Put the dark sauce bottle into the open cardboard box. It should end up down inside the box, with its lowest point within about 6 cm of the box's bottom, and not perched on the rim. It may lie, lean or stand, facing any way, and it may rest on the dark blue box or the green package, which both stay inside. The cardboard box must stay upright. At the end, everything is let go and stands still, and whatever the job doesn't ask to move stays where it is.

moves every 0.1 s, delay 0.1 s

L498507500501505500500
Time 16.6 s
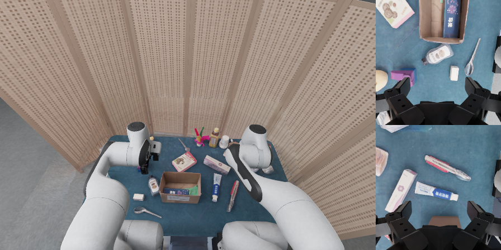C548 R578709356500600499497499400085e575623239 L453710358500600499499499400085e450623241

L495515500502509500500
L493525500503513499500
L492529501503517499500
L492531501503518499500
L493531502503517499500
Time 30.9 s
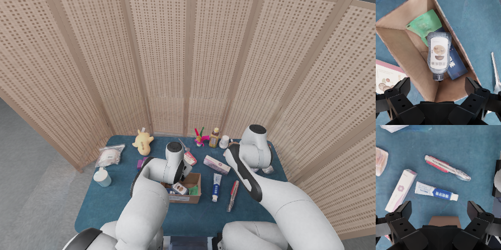C548 R578709356500600499497499400085e575623239 L492735352501600501444501417085e462620249

done
